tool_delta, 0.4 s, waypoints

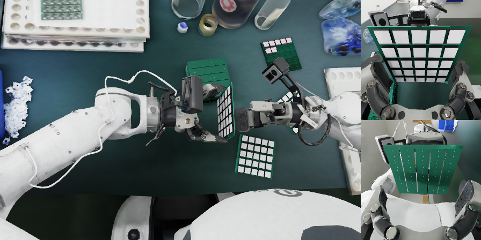R 219 640 170, -100 0 -2, 0 100 0, 119. L 187 642 166, 100 0 3, 3 0 -100, 105. Camera 859, 13 97 23, 99 -13 0

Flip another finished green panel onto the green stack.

R498501530500499500501 L500500500500500500487
